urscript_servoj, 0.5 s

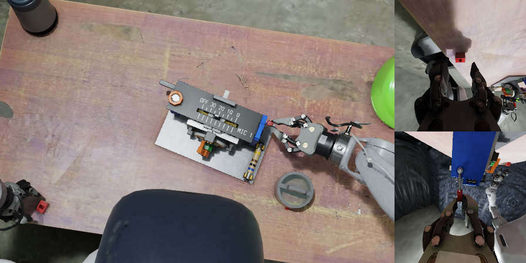R joints -33 -29 -2 -80 121 30 39, 398 -164 169, 27 92 -27, -96 24 -13, 10. L joints 12 1 40 -109 -77 31 -8, 131 399 60, -8 -25 -96, 95 -32 0, 46. Camera 181 -15 1303, 15 2 -99, 15 -99 0
servoj([-0.5674, -0.5036, -0.0326, -1.4012, 2.1075, 0.5187, 0.6730]) # right
rq_move(234) # right
servoj([0.2030, 0.0254, 0.7003, -1.8973, -1.3363, 0.5429, -0.1459]) # left
rq_move(157) # left

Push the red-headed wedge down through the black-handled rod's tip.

servoj([-0.5749, -0.5178, -0.0363, -1.3810, 2.1009, 0.5125, 0.6849]) # right
rq_move(255) # right
rq_move(156) # left
